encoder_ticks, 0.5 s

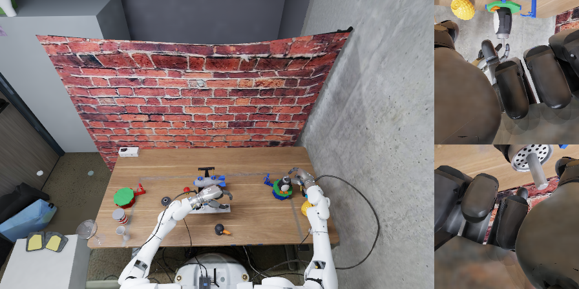R joints -49 -50 8 -88 -12 -13 33, 639 -473 205, 27 41 -87, -79 61 5, 42, tips -69 -137 230, -64 -190 230, -30 -140 134, -6 -137 140, 10 -146 127. L joints 42 25 27 -102 33 -26 -20, 472 -104 223, -9 -66 -75, 85 -44 29, 31, tips -60 150 218, -59 191 219, -28 154 120, -7 157 116, 12 162 110. Camera -71 -41 1339, 65 0 -76, -2 -100 -1
1490,1477,2141,1041,1910,1903,2420,42,-69,-137,230,-64,-190,230,-30,-140,134,-6,-137,140,10,-146,127,2527,2330,2360,892,2422,1754,1824,31,-60,150,218,-59,191,219,-28,154,120,-7,157,116,12,162,110

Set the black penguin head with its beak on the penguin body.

1461,1433,2195,987,1933,1904,2477,51,-70,-136,230,-65,-193,230,-30,-139,134,-6,-137,139,10,-146,127,2527,2330,2360,892,2422,1754,1824,34,-60,150,218,-58,191,219,-28,153,120,-7,157,116,12,162,110
